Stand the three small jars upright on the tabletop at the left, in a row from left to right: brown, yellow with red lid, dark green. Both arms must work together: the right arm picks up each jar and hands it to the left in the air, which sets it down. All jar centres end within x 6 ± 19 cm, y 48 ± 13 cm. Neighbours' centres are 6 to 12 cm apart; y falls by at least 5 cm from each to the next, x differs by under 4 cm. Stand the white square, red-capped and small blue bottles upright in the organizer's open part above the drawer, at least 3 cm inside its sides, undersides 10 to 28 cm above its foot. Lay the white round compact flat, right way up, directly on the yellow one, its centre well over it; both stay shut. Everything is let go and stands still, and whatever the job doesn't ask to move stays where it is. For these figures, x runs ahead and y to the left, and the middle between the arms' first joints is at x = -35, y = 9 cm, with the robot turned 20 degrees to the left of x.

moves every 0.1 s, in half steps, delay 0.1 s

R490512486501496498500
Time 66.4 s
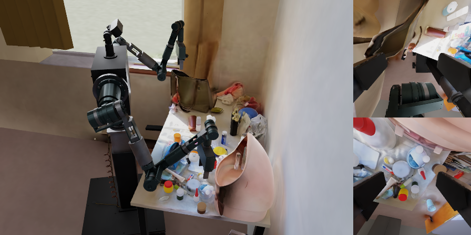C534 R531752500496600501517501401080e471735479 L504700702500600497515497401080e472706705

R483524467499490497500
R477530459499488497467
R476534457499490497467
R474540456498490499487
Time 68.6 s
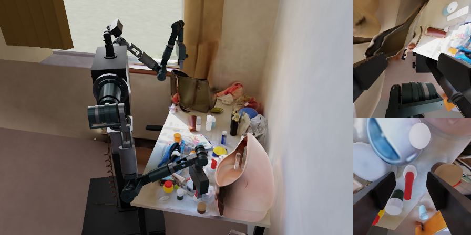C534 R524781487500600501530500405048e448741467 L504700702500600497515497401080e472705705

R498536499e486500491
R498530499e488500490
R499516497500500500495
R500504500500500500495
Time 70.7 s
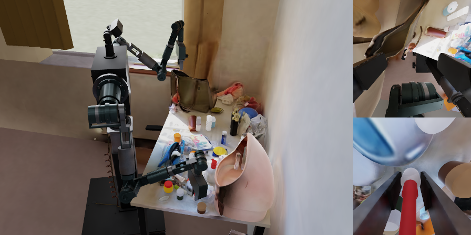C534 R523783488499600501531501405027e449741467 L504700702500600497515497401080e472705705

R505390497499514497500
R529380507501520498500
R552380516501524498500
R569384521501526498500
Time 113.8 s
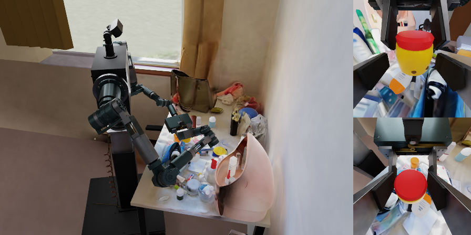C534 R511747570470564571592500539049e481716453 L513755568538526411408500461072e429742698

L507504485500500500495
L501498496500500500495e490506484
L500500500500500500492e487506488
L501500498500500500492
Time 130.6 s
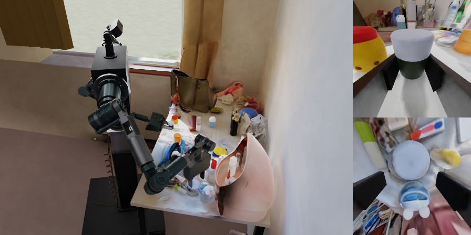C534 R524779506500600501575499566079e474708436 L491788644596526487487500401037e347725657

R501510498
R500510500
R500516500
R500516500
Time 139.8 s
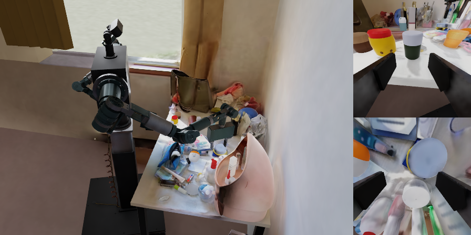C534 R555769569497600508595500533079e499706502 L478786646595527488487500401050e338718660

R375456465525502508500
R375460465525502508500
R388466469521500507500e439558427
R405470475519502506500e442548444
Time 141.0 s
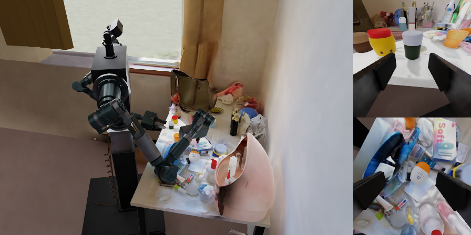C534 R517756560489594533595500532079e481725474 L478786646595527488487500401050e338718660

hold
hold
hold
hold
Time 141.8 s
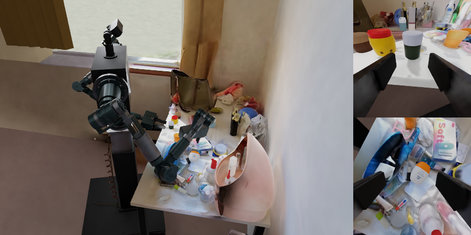C534 R517756560489594533595500532079e481725474 L478786646595527488487500401050e338718660

done
